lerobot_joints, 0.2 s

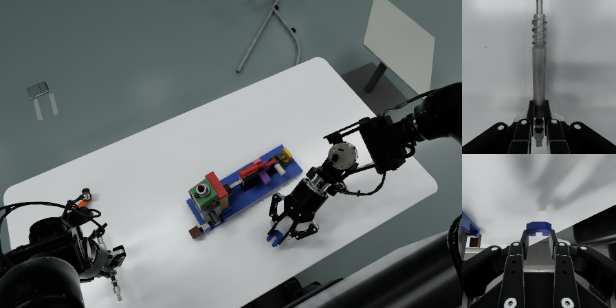R joints 74 -20 -29 80 57 18 -29, 230 -13 49, -27 72 -64, -94 -34 1, 31. L joints -94 31 71 -62 34 -44 -14, 341 395 47, -10 0 -100, 1 -100 0, 14. Camera 136 167 847, 40 -20 -89, -45 -89 0
{"right_j1.pos": 73.7, "right_j2.pos": -20.1, "right_j3.pos": -29.2, "right_j4.pos": 80.4, "right_j5.pos": 56.8, "right_j6.pos": 18.0, "right_j7.pos": -29.5, "right_grip.pos": 36, "left_j1.pos": -93.7, "left_j2.pos": 30.6, "left_j3.pos": 71.0, "left_j4.pos": -61.8, "left_j5.pos": 33.8, "left_j6.pos": -44.5, "left_j7.pos": -13.6, "left_grip.pos": 16}

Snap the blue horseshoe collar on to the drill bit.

{"right_j1.pos": 73.9, "right_j2.pos": -20.1, "right_j3.pos": -29.3, "right_j4.pos": 80.3, "right_j5.pos": 57.0, "right_j6.pos": 18.1, "right_j7.pos": -29.3, "right_grip.pos": 0, "left_j1.pos": -93.7, "left_j2.pos": 30.6, "left_j3.pos": 71.0, "left_j4.pos": -61.8, "left_j5.pos": 33.8, "left_j6.pos": -44.5, "left_j7.pos": -13.6, "left_grip.pos": 0}
